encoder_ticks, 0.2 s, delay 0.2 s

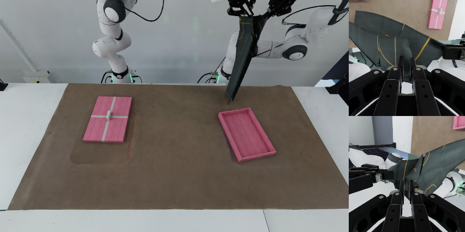R joints 38 16 32 -64 14 120 60, 261 298 551, -6 75 -66, 6 -66 -75, 11. L joints -109 -87 17 -108 30 66 -81, 248 382 536, 8 -61 -79, 8 -78 62, 12. Camera 1056 -56 894, -58 4 -81, 2 100 3
2476,2231,2417,1318,2208,3418,2728,11,808,1063,2247,815,2389,2794,1128,12

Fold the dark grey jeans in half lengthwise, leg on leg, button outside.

2526,2297,2413,1388,2164,3427,2754,0,835,1070,2238,839,2353,2775,1142,0
